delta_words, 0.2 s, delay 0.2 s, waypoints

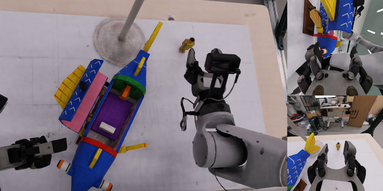R 342 697 332, -5 16 99, 100 -1 5, 52. L 13 678 87, 93 24 27, 24 -97 3, 89. Camera 852, 26 92 28, 96 -27 0

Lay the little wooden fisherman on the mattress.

R right 5 down 43 away 9 tipnear 5 cw 5 tipleft 1 open 1 L right 0 tipaway 0 open 1
